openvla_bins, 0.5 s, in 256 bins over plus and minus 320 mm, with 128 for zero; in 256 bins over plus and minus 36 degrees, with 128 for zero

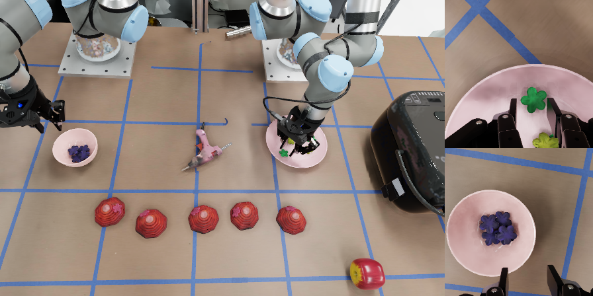R -467 -56 778, -7 49 87, -98 14 -16, 43. L 204 4 893, -18 58 79, -71 -63 30, 34. Camera 802, 7 -49 -87

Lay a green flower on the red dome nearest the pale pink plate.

128 128 128 128 128 128 127 128 129 130 128 128 128 101
